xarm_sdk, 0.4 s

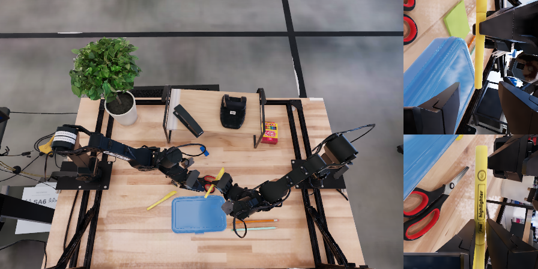R -64 -50 112, 47 75 -47, 26 39 88, 8. L -87 12 126, -44 -77 -46, -23 -40 89, 32. Camera -291 14 1051, 42 -1 -91, -1 -100 1
right.set_servo_cartesian([-64.0, -49.9, 112.0, 118.0, -1.0, 147.7])
right.set_gripper_position(88)
left.set_servo_cartesian([-86.8, 12.3, 125.8, 117.5, 0.3, -29.9])
left.set_gripper_position(345)

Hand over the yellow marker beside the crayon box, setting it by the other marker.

right.set_servo_cartesian([-62.8, -45.1, 114.0, 117.1, -0.1, 149.2])
right.set_gripper_position(0)
left.set_servo_cartesian([-86.8, 12.3, 125.7, 117.5, 0.3, -29.9])
left.set_gripper_position(342)
